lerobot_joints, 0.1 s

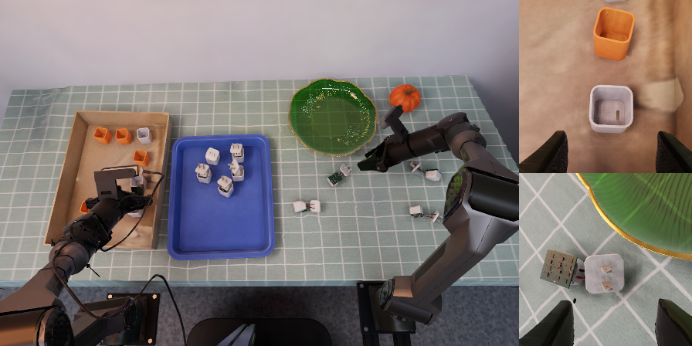R joints -23 114 -66 41 66 -87, 340 -289 71, 5 61 -79, 68 -60 -42, 41. L joints 7 78 -19 71 -8 -71, 284 304 77, 63 -2 -78, 1 -100 3, 47. Camera -3 -2 900, 36 -1 -93, -4 -100 0
{"right_j1.pos": -22.7, "right_j2.pos": 113.7, "right_j3.pos": -66.4, "right_j4.pos": 41.2, "right_j5.pos": 65.7, "right_j6.pos": -87.2, "right_grip.pos": 41, "left_j1.pos": 6.6, "left_j2.pos": 77.7, "left_j3.pos": -19.4, "left_j4.pos": 71.4, "left_j5.pos": -7.6, "left_j6.pos": -70.9, "left_grip.pos": 48}

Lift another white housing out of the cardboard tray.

{"right_j1.pos": -22.7, "right_j2.pos": 113.7, "right_j3.pos": -66.4, "right_j4.pos": 41.2, "right_j5.pos": 65.7, "right_j6.pos": -87.2, "right_grip.pos": 42, "left_j1.pos": 6.6, "left_j2.pos": 77.8, "left_j3.pos": -19.5, "left_j4.pos": 70.7, "left_j5.pos": -7.5, "left_j6.pos": -70.2, "left_grip.pos": 48}
